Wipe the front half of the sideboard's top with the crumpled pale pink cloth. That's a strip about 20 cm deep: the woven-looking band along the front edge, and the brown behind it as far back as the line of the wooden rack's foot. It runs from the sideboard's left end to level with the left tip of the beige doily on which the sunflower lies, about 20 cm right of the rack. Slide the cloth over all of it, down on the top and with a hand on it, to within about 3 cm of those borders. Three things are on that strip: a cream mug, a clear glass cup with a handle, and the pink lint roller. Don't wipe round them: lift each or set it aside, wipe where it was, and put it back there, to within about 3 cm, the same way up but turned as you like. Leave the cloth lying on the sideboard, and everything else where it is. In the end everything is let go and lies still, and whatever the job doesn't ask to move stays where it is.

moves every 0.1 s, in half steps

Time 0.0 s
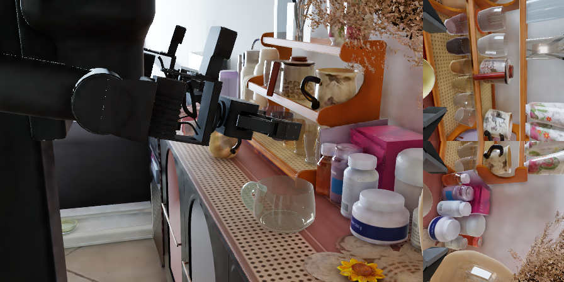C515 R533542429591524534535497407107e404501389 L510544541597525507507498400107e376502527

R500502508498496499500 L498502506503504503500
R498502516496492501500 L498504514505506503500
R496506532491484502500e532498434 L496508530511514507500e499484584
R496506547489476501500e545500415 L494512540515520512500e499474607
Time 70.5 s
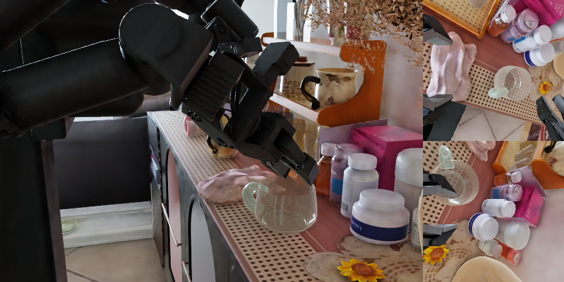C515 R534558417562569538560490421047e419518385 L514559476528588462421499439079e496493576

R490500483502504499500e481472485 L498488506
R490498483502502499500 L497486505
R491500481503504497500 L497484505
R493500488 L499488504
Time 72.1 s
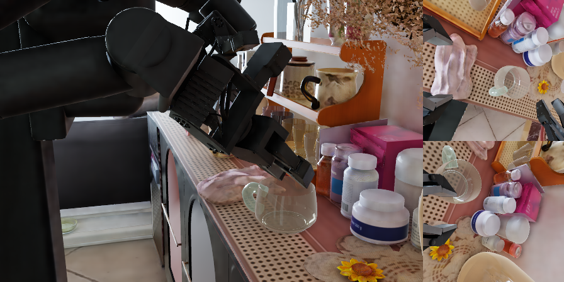C515 R532558414565566538557491418047e414512383 L512556477528588462420500439079e496491577

hold
hold
hold
hold
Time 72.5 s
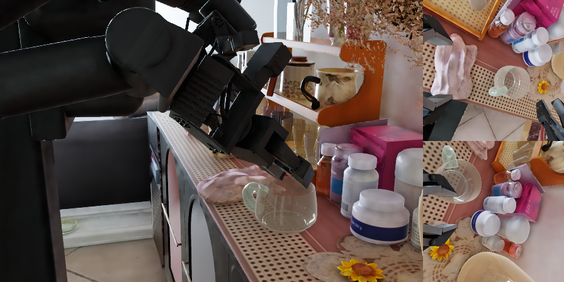C515 R532558414565566538557491418047e414512383 L512556477528588462420500439079e496491577

done
